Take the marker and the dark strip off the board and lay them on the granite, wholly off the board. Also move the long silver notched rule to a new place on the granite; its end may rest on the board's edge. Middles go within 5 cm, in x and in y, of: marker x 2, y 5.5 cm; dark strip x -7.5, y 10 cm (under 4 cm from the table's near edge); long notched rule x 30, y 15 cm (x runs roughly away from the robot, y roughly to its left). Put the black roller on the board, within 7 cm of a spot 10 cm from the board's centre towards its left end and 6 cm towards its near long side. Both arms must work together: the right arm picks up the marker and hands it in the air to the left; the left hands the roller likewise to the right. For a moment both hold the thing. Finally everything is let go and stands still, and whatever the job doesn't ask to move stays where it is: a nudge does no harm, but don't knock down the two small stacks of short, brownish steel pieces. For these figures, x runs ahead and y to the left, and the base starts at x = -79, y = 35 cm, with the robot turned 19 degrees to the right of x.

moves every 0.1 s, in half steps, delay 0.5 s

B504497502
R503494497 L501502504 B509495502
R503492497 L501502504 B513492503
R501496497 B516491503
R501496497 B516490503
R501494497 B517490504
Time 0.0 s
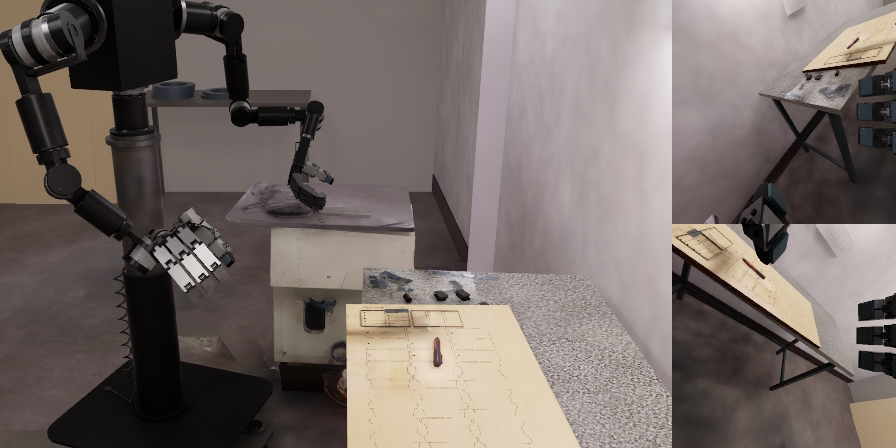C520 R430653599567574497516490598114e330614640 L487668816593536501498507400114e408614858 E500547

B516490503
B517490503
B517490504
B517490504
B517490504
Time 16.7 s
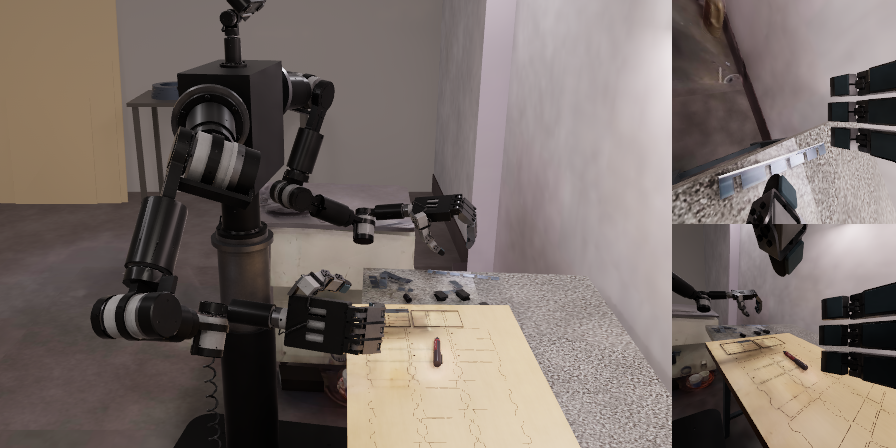C520 R506657571529524592430440538054e404632504 L585696742523597508590476536072e466653730 E500547

R500506500e500506500 L500506500e502506500
R500506500e498508500 L500506500e500508500
R500504500e498508500 L500506500e500510500
R500504500e500510498 L500504500e500512498
R500506500e500512498 L500504500e500512498
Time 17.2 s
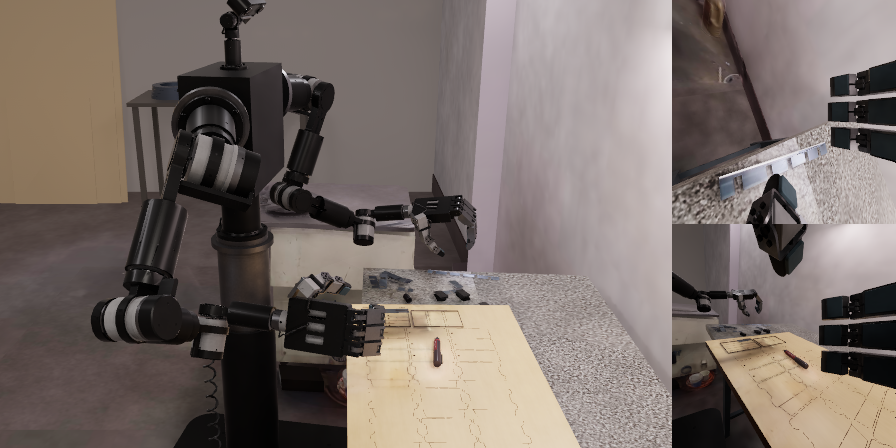C520 R506658571529524592430440538054e404634504 L585697741523597508590476536072e466654730 E500547

R500508500e500508500 L500508500e502510500
Re500504500 L500504500e502504500
Re500504500 Le502504500
Re498502500 Le500504500
Re498502500 Le500504500
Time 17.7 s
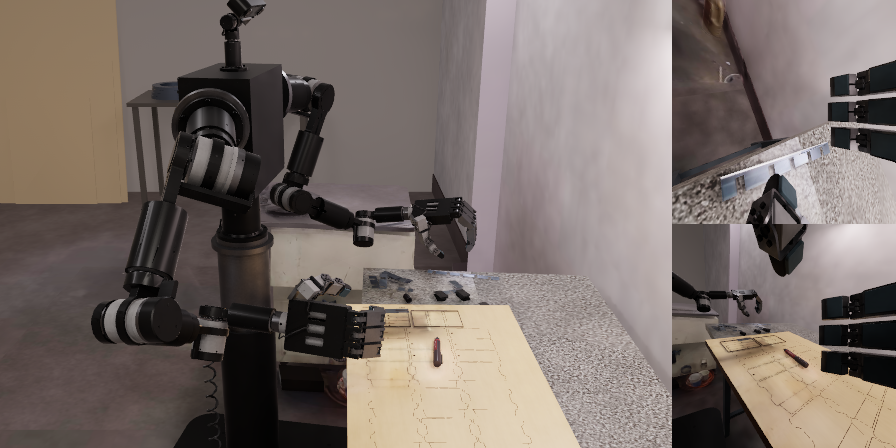C520 R506659571529524592430440538054e404634504 L585698741523597508590476536072e466655730 E500547

Re500502500 Le502504500
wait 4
L498516498
L496528499
L495544497e493514532
L495558497e493518542
L493550497
L498534498
L500520498
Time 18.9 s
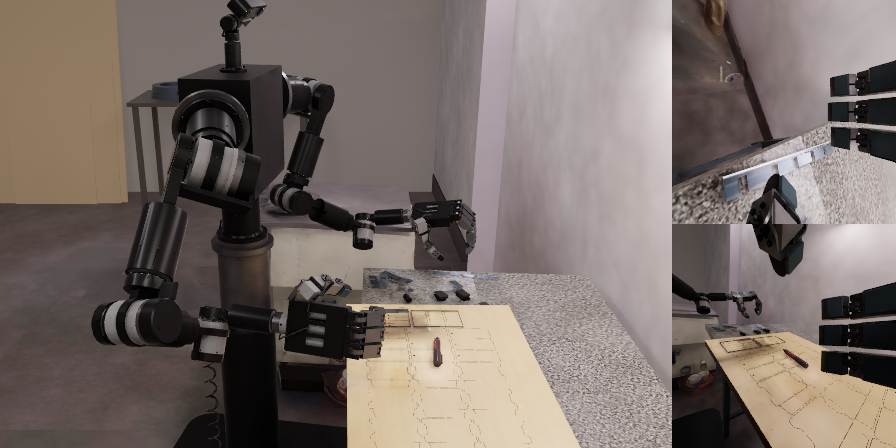C520 R506659571529524592430440538054e404635504 L584702741522597508590476536072e467656731 E500547

L500514500e492510526
L504508499e490510526
L506506501
L518506497
L527504493
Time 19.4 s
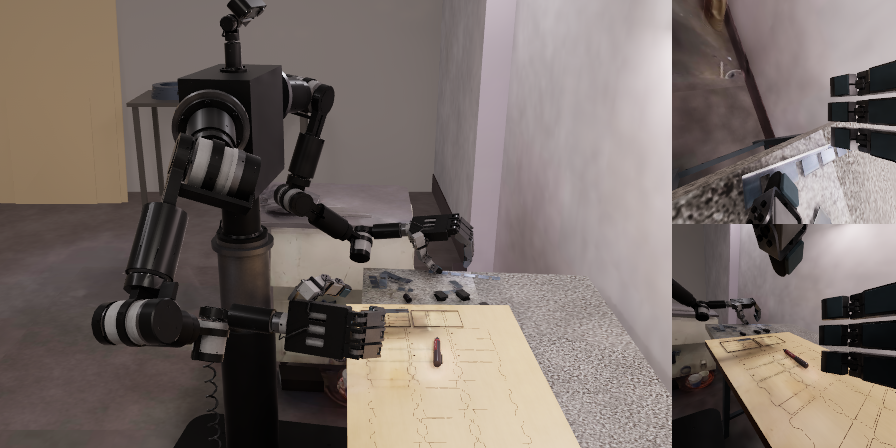C520 R506659571529524592430440538054e404635504 L584712740524597507590475536071e467658737 E500547

L539504489
L544504486
L548502484
L548504484 B500500494
L548504484 B500500493
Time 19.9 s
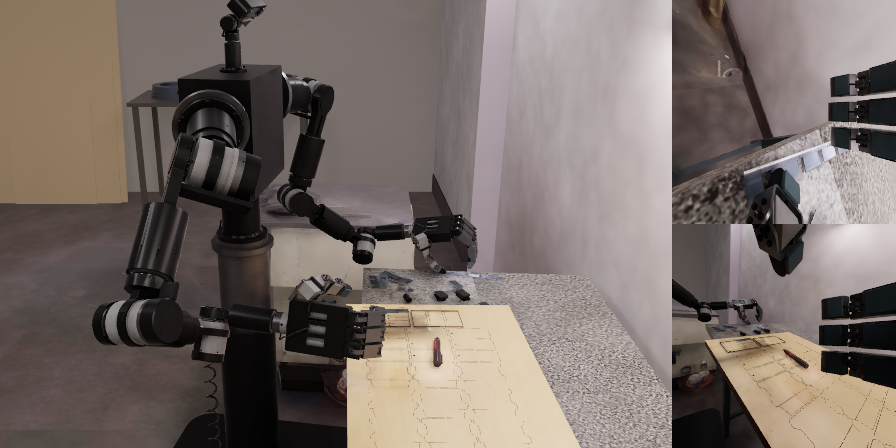C520 R506659571529524593430440538054e405635504 L588712739524597506590475536071e469659739 E500547

L546504483 B500500492
L540504472 B500500490
L535506460 B500500489
L527506451 B500500490
L500500500500500500500 B500500500
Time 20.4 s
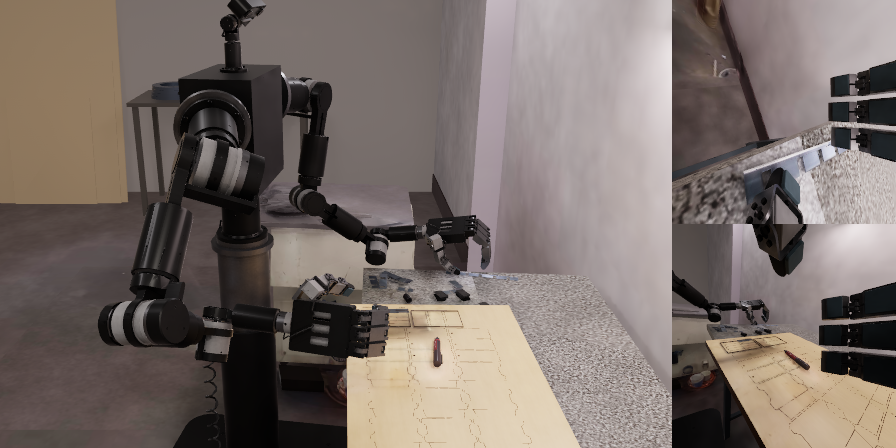C520 R508659572528524593429440537054e407635503 L600712737524597507589475538071e478659739 E500547

L500500500500500500500
L498514500
L499506504
L498504502
hold
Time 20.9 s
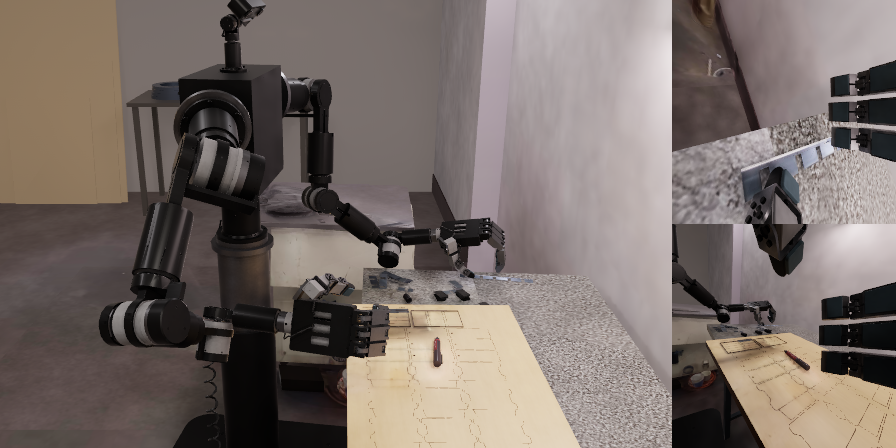C520 R508659572528524593429440537054e407635503 L606712730524597506590475537072e486657737 E500547

hold
L498492502
L498482500
L502464500
L508446501500502500500
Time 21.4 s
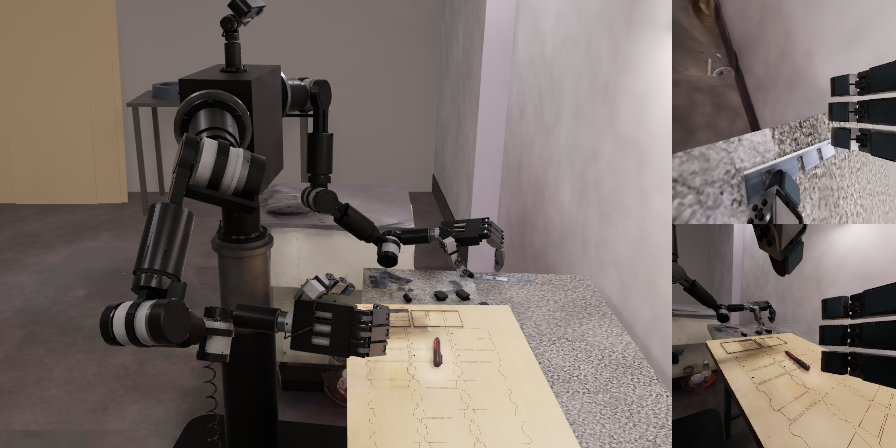C520 R508659573527524593429440536054e408635503 L607712732525597508589474538071e485657737 E500547

L512458502502504502500
L517472504502504502500
L510492502
L504506501
L500506500
hold
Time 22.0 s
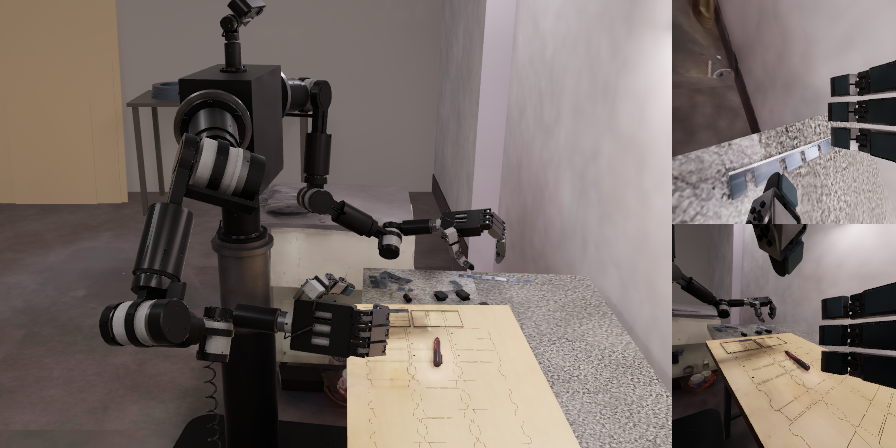C520 R508659573527524593429440536053e407635503 L608703732523597508590476537072e482657736 E500547

hold
hold
L498516500
L494534503
L495542505500502500500
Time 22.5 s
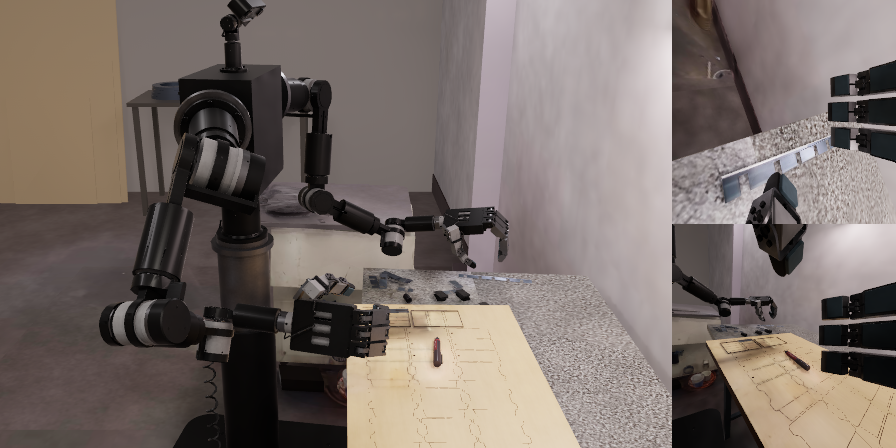C520 R508659573527524593429440536053e407635503 L609703732522597508590476536072e483657737 E500547

L495548505
L498532502
L502514500
L501508496
L501506494
L503504481
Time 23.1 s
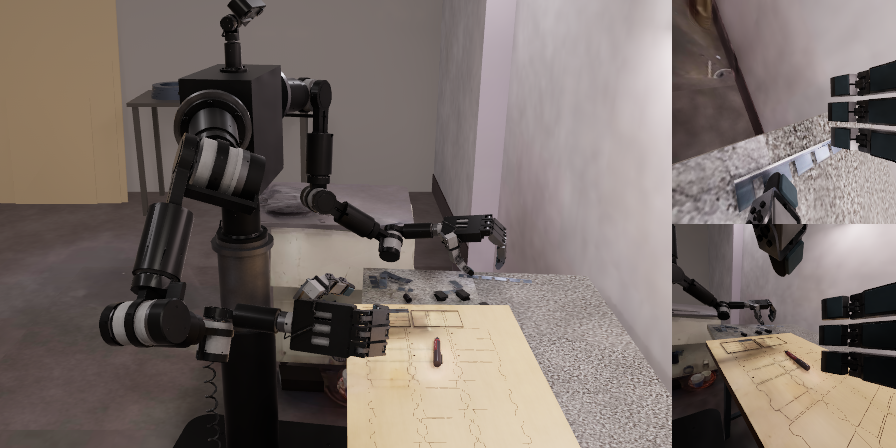C520 R508659573527524593429440536053e407635503 L607712733523597508591476535072e485658739 E500547

L507504469
L510504456
L512502446
L512504444
L512502446
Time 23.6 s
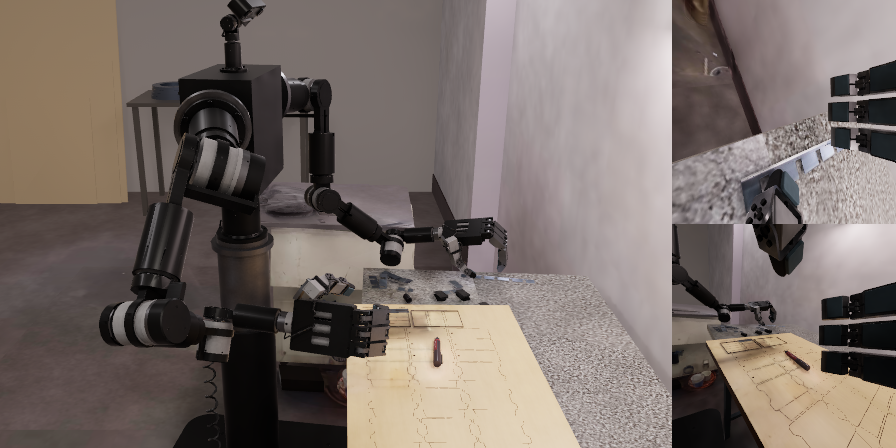C520 R508659573527524593429440536053e407635503 L609712732524597508590474535071e489657739 E500547

L508502458
L504504473
L500502488
L499502496
L500504498
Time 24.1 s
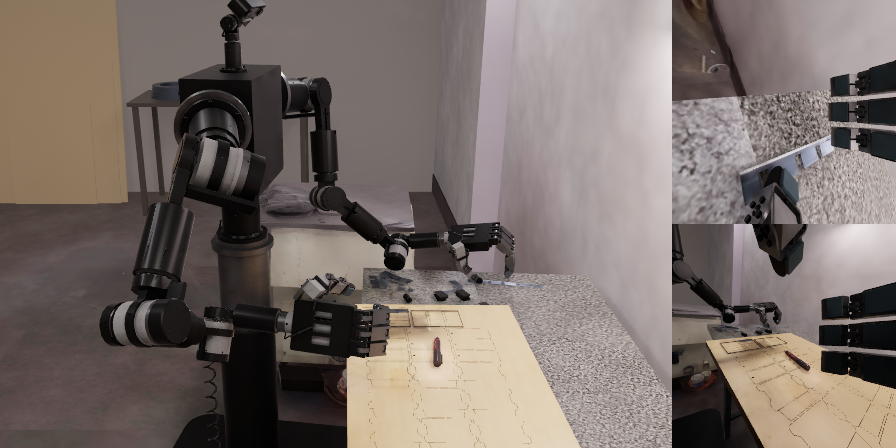C520 R508659573527524593429440536053e408635503 L613712718524597508590474535071e492653733 E500547

hold
L498504498
L498504500
hold
L498504498
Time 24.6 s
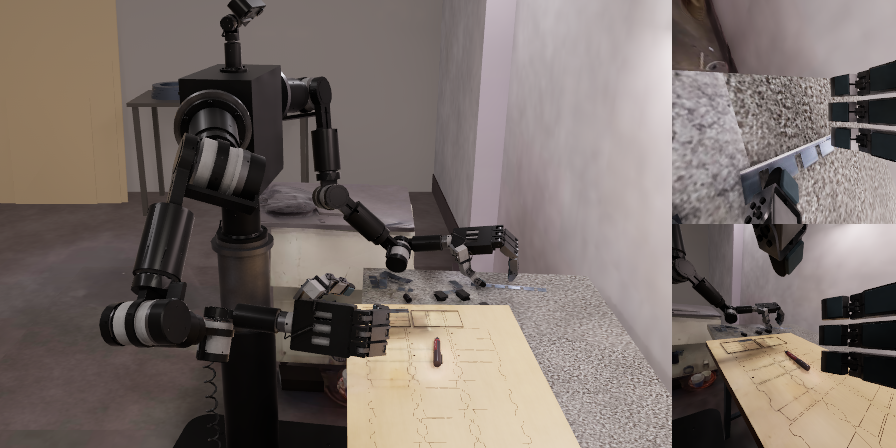C520 R508659573527524593429440536053e408635503 L613712715524597508590475535071e493652731 E500547

L498504498
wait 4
L500490498
L500476498
L489458496500502500500
L480440491500504500500
L448450478502510502500
L418464468502514502500
L395478459502518500500
L382482453500520500500e389512525
L379494452500520502487e392506533
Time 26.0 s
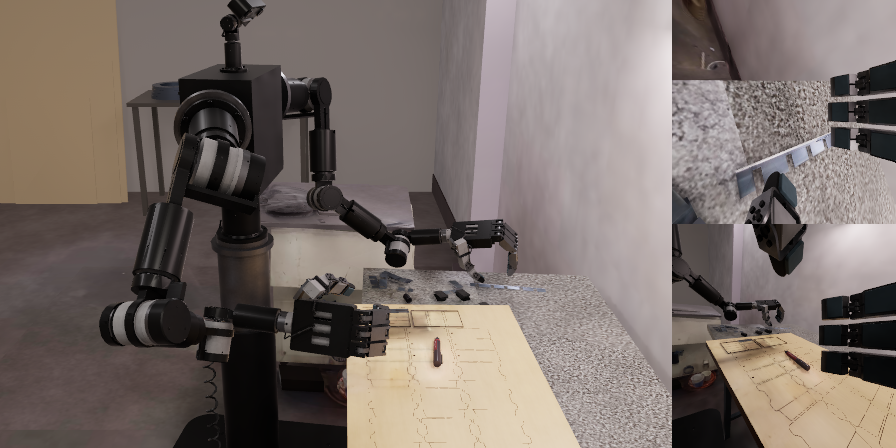C520 R508659573527524593429440536053e407635503 L611703714523597507591476534072e484653730 E500547

L382500453502518500487
L382506455500516500488
L384512455500514502486e413484525
L394518457500512502500e424486532
L403518460498512500500
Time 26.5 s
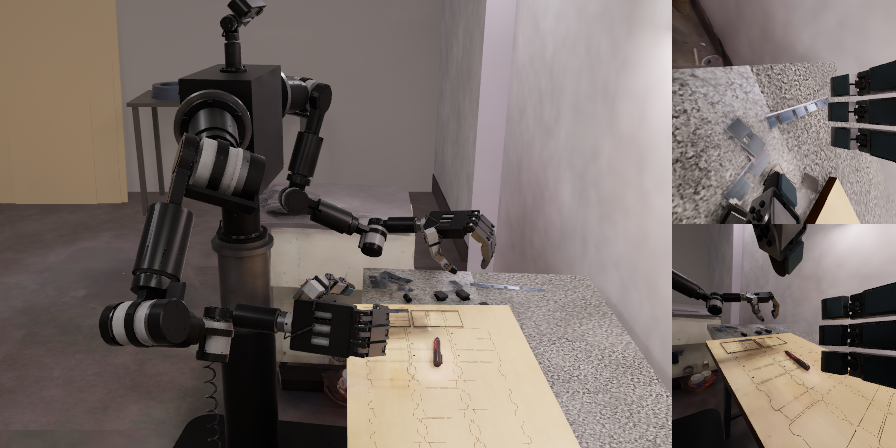C520 R508659573527524593429440536053e407635503 L584696703524597504595475518057e460654731 E500547

L436522475500508500500
L461528486
L483522495e495512533
L497514496e501520544
L500510500
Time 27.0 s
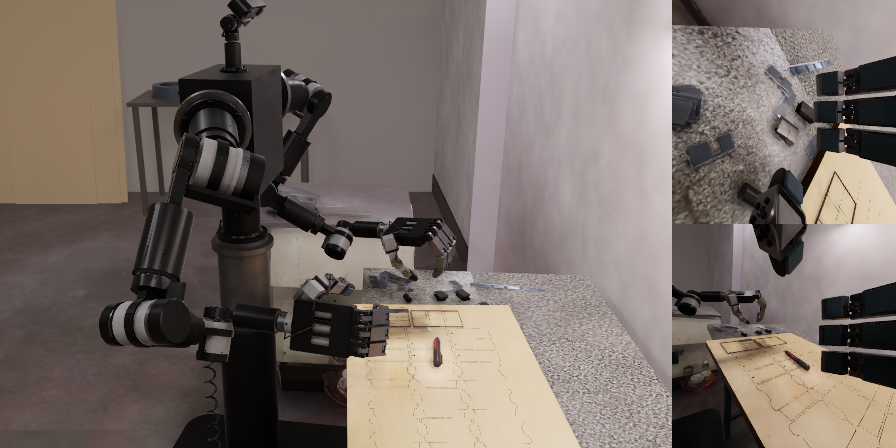C520 R508659573527524593429440536053e407635503 L553700691525597501597475504044e439651737 E500547

hold
hold
hold
L494518501
L492534501500502500500
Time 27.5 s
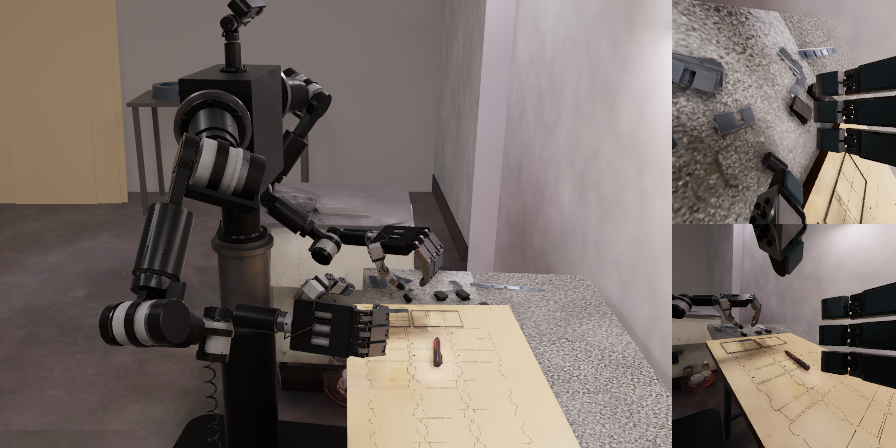C520 R508659573527524593429440536053e407635503 L550704689524597501597476504044e436651741 E500547

L492544499498502500493e516516524
L492548501500502500493e520518525
L494532501
L500512500
L502508500500500500491
L502510500500500500491
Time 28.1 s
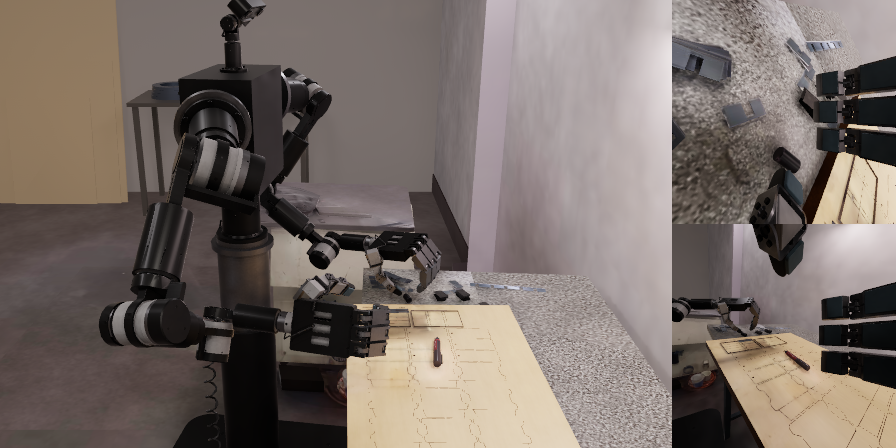C520 R508659573527524593429440536053e407635503 L548712690524597501597476503036e438652743 E500547

L502510502500500500484e507508519
L502510502500498500482e507510521
L503508504
L502504502
L500504502
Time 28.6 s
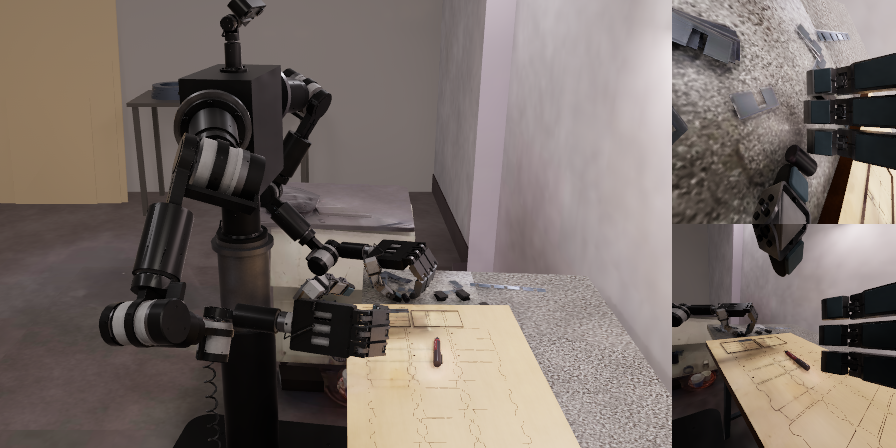C520 R508659573527524593429440536053e407635503 L547715688524597499597476502027e440654745 E500547

L500504502
L502492502
L504482499
L505462495
L505450495
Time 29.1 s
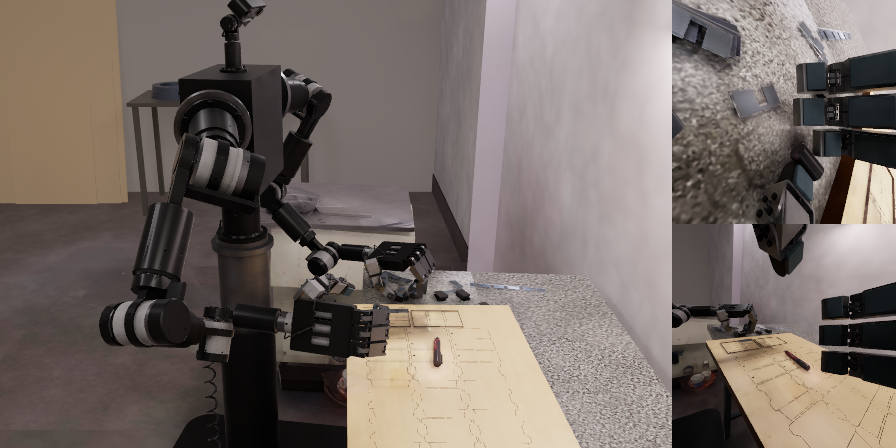C520 R508659573527524593429440536053e407635503 L547715689524597498597476503008e441655747 E500547

L503460495
L502474498
L502488500e496504517
Le500506516
hold
hold
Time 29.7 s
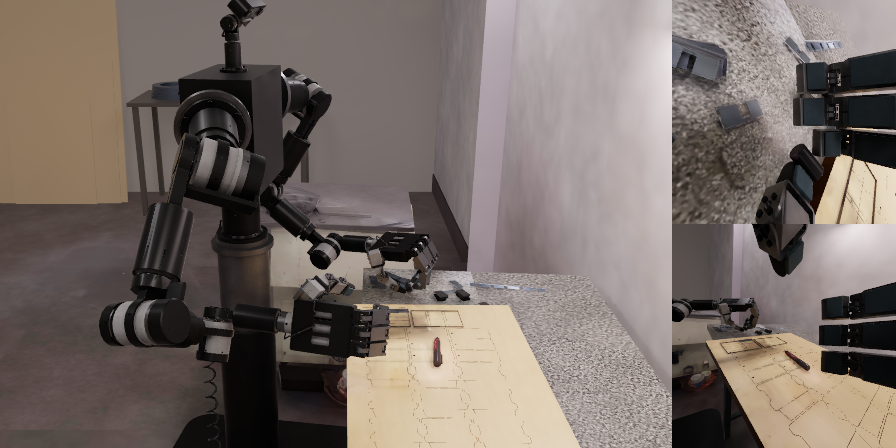C520 R508659573527524593429440536053e407635503 L550706689524597500597476504008e438654748 E500547

hold
R505500509506498501500 L499488492498504502500
R511498521514496502500 L498472486497508505500
R522498539525494504500 L500446474495512507500
R533498556535492505500 L500426462493518509500
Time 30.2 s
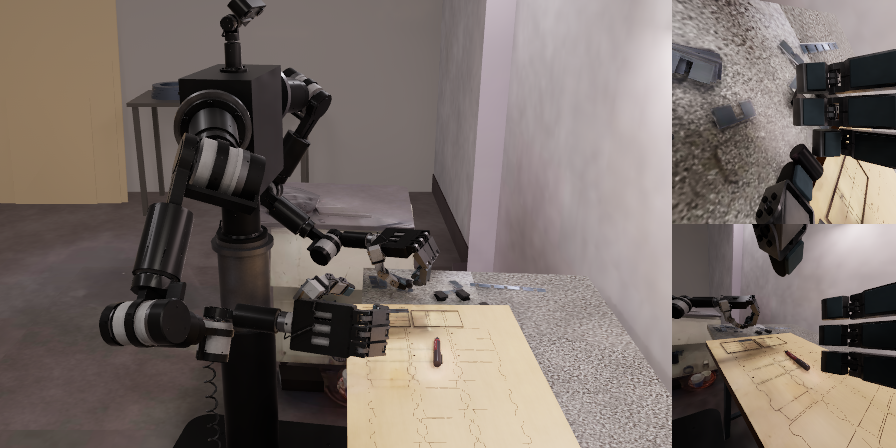C520 R508659573527524593429440536053e408636504 L549705688524597500597476503008e437655751 E500547

R539496571545488505500 L499406454492524511500
R545494582550486509500 L500392447490526512500
R547494584552486508500 L502388447490526512500
R549494584554488508500 L502390447490526512500
R549494586552486508500 L502388447489526510500
R547492586552486508500 L502388447490526512500
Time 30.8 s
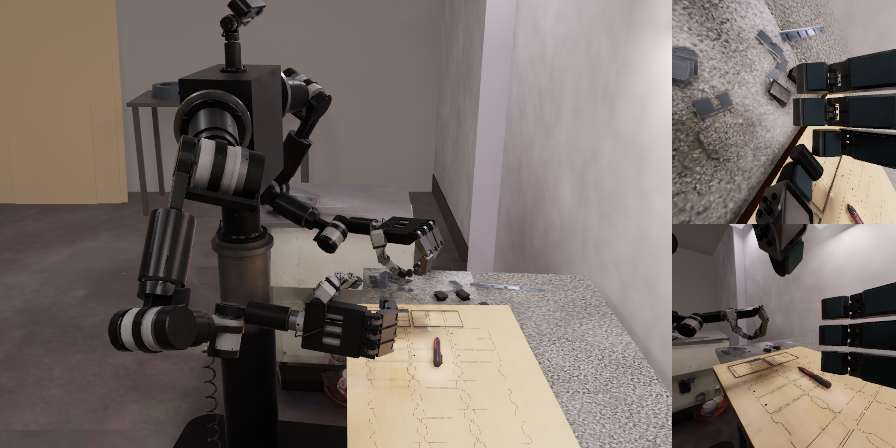C520 R515659585520498598430430513054e411643511 L548688679513599489599486491008e446657762 E500547

R547494584552486506500 L504400445490524512500
R547492584552486506500 L505412441490524512500
R546492586550486509500 L499438429490524512500
R546492588552486508500 L498458423489520510500
R542494578545488505500 L493480426491518509500
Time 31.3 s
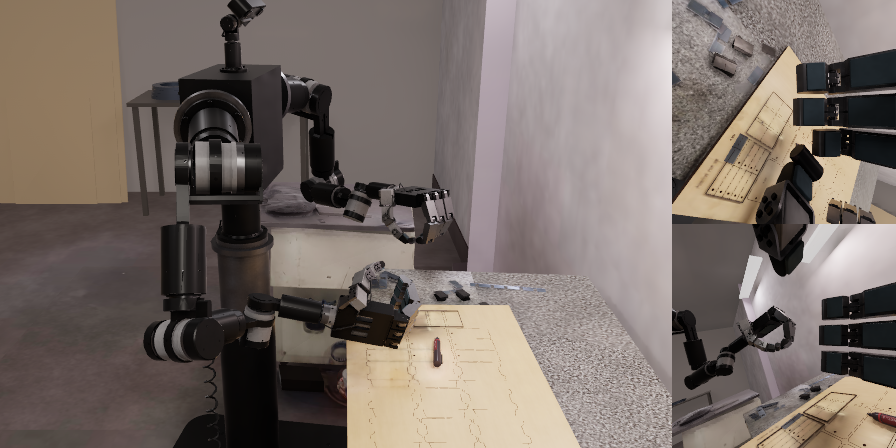C520 R528657607511452587437429468054e421656526 L547657663495597475594496466008e483659782 E500547

R535494567537490504500 L492496432493514507500
R523494547527492504500 L495500452495510505500
R515496532516494502500 L495500470497506505500
R508498515506498499500 L498500486
R501498506 L497502496
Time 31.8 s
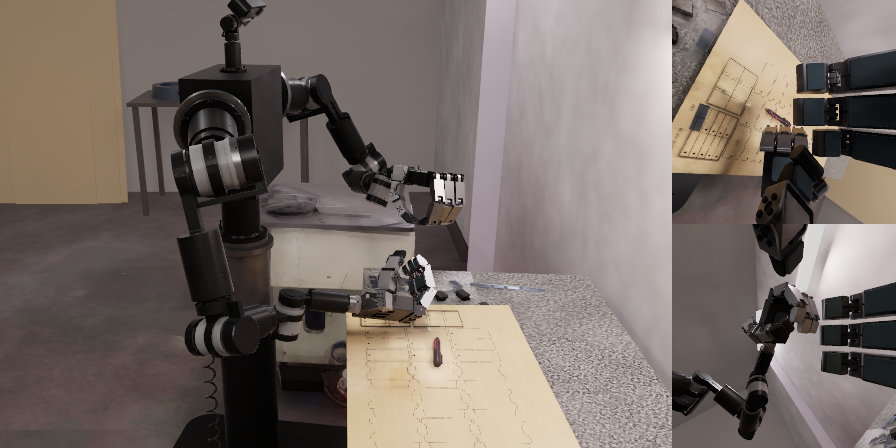C520 R540656629507417555448450431054e434663543 L546642644480593469585501448008e511651778 E500547

hold
hold
hold
R502490502
R505480505
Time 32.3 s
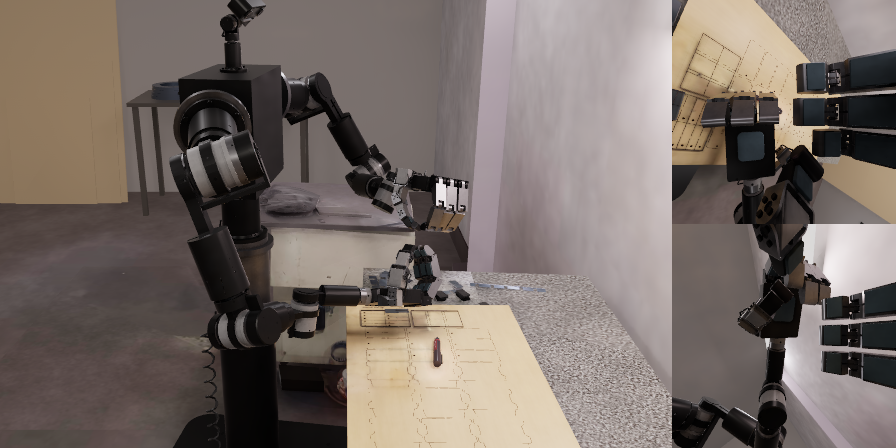C520 R544655636507410543451460422054e442665551 L545643637475591467583503444008e513650770 E500547

R505466507
R508456511
R508464511
R503472510
R503484508502500502486
R503492508502500502486
R503498506
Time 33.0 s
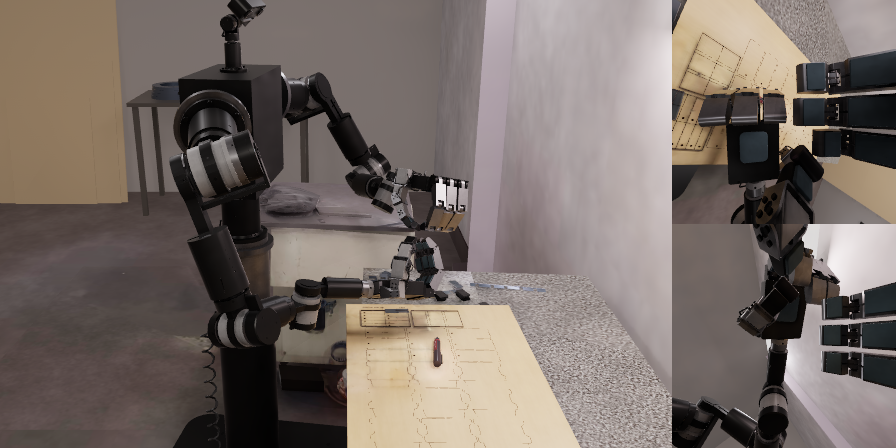C520 R545648638506410544451459423054e441665553 L545642637475591467583503444008e513650770 E500547

R503502506
R501502504500500498483
R500500502500500498483
hold
hold
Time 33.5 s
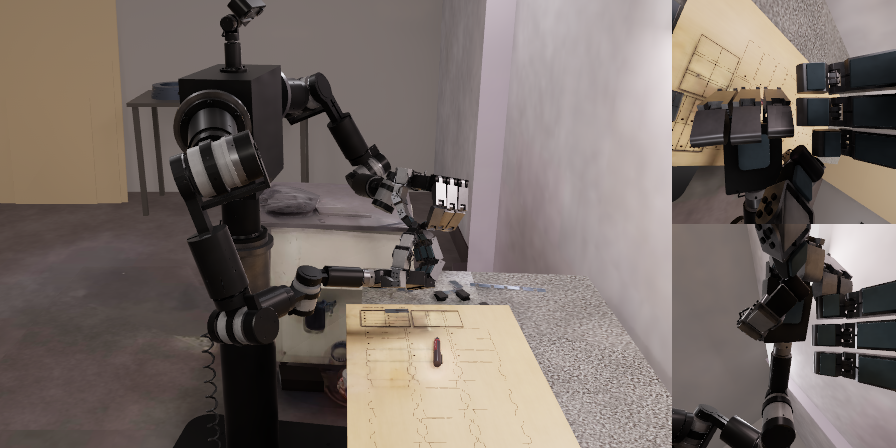C520 R546645640508410542452460422039e441665557 L545642637476591467583502444008e513650770 E500547

hold
hold
hold
hold
hold
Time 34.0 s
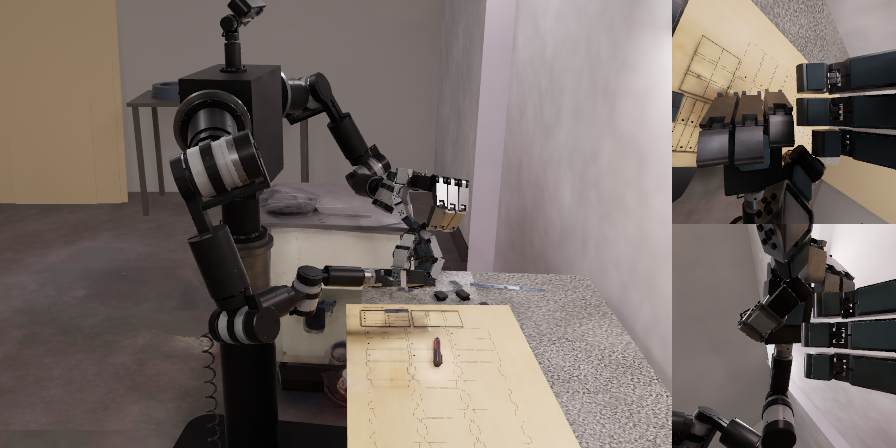C520 R546645640507409541451461422021e441665557 L546642637476591468583502444008e513650770 E500547

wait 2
R501500508498498500521
R502502516498498500521
R498498514
R493496509
R491496509
R489496510
R493498509
R497498507
R497498507
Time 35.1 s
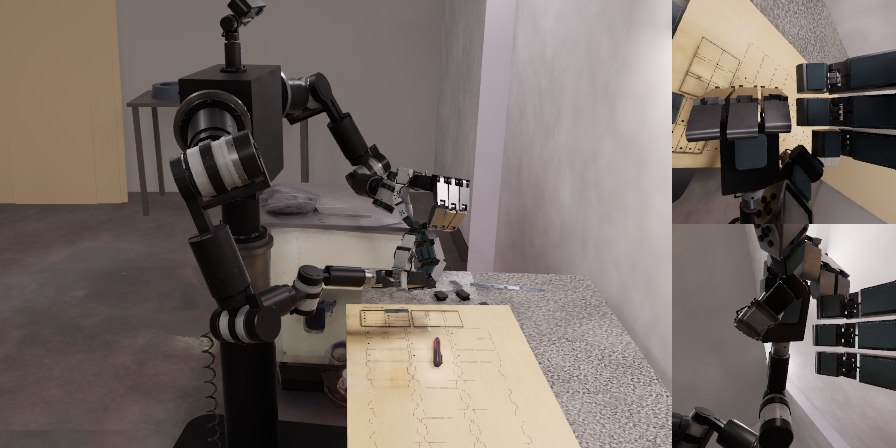C520 R547646641509409541451460422041e441665558 L546642637476591467583502444008e513650770 E500547

R497498507
R497498507
R497500507
R497500507
R497498507
R497498507
R497498507
R497498505
R497500507
R497498507
R497498505
R497500507
R497498505
R494496501
R494494499
R494496499
R496498501
hold
R499500504
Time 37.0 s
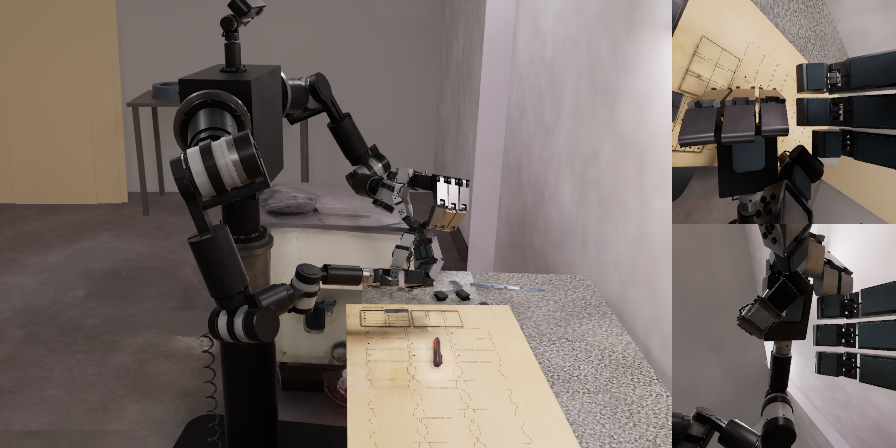C520 R546645641509409541451460422041e441665559 L546642637475591467583503444008e513650770 E500547

R499500504
hold
hold
hold
hold
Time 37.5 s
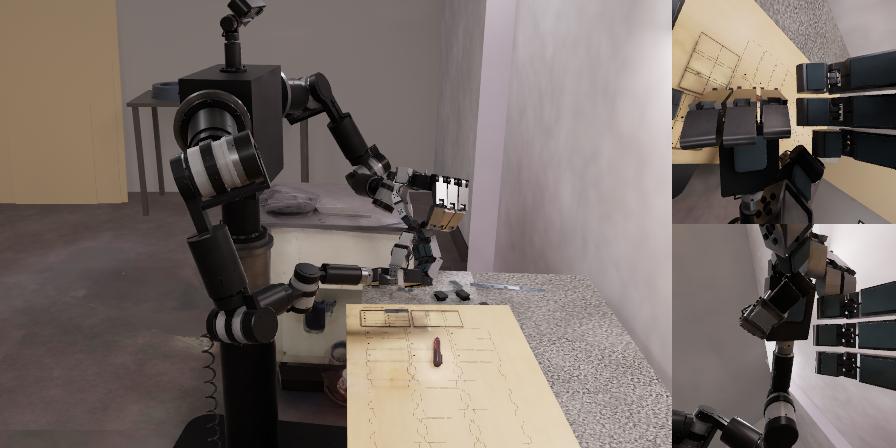C520 R545644641508410542451460423041e440665558 L545642637475591467583503444008e513650770 E500547

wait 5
R496498501500500498511
R493496497500500498511
R494498501
R498500500
hold
hold
hold
R502502500500500500488
R502500498500500502488
R502500498500500500484
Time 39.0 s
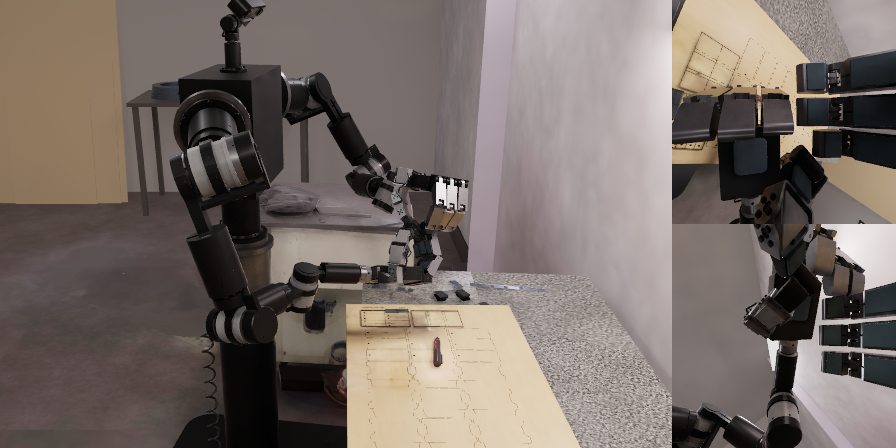C520 R544643641506410542451460422051e440665558 L545642637474591467582503444008e513650770 E500547

R500502500500500500482
hold
hold
hold
hold
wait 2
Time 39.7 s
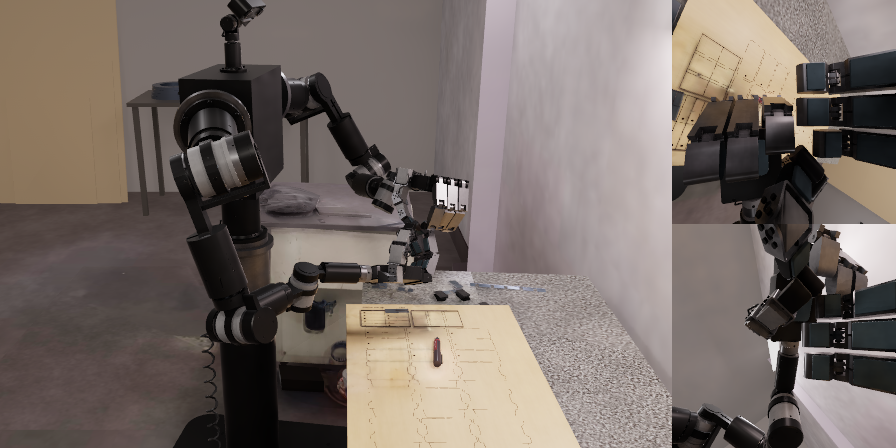C520 R544642641506410542451460422021e440665558 L545642637475591467583503444008e513650770 E500547

hold
hold
hold
L500500500500500500532
L502500500500500500532
L500500500500500500507
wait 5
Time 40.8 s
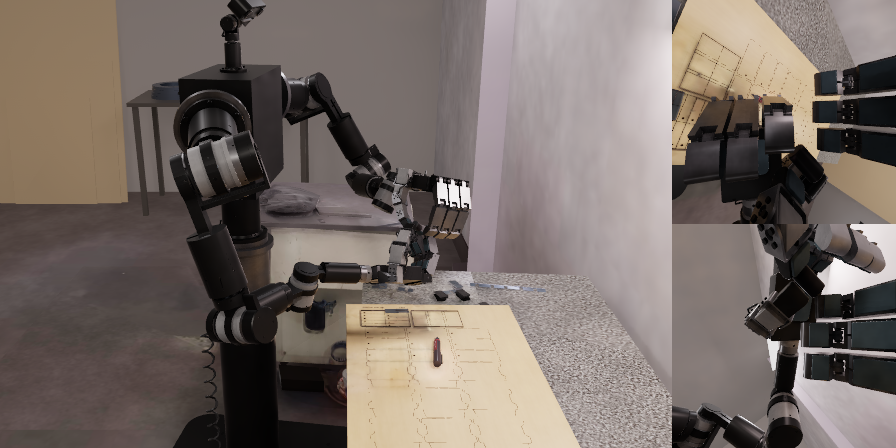C520 R544643641506410543451460422021e440665557 L545643637475591467583503444037e513650770 E500547

R499504496 L500496502
R499510494 L501490504
R498520488494500499500 L502480510
R497528482488500498500 L504472514
R495534470473498494500 L503478522501504496511
R492538463458496492500 L498482527501508492511
R492540451444496492500 L493498535502512486512
R492536447436496490500 L491514544503518481511
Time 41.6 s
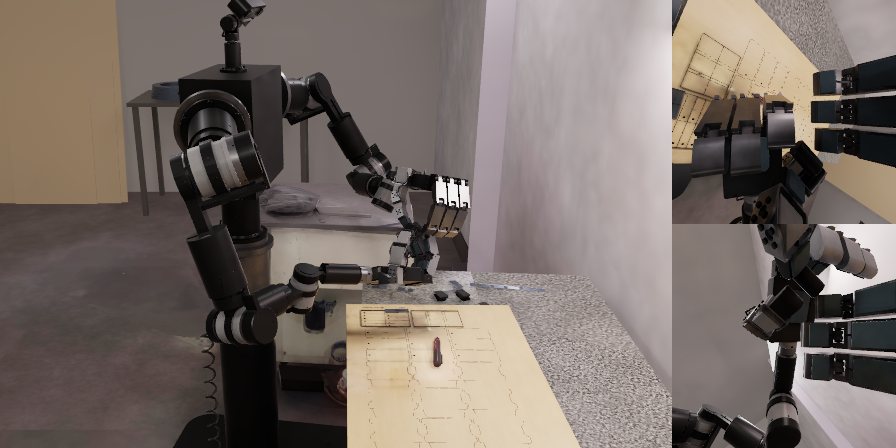C520 R544644640506410543451460423021e439665554 L545640638474591467583503444038e515649772 E500547

R493534442433498488500 L488530550504524475514
R491534445431496488500 L484540553504526471512e480512529
R491534445433496488500 L482546551502526475500e471520519
R491534445431496488500 L481558547506524473500
R492534447431496488500 L481556533503520479500
